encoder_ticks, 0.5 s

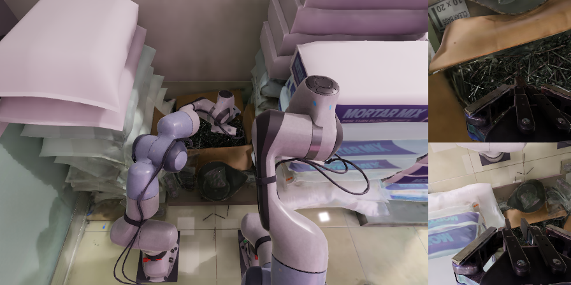R joints -16 -54 6 -113 6 66 1, 203 -242 720, 9 -1 -100, 17 99 0, 24. L joints -8 36 -26 -91 16 123 -26, 598 -97 262, -3 -3 -100, 22 98 -3, 2. Camera -176 0 1379, 54 -3 -84, -2 -100 2
1871,1432,2119,758,2112,2797,2059,24,1958,2461,1747,1017,2229,3449,1753,2

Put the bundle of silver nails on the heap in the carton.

1871,1432,2119,758,2112,2797,2059,25,1907,2577,1787,1137,2272,3449,1737,0
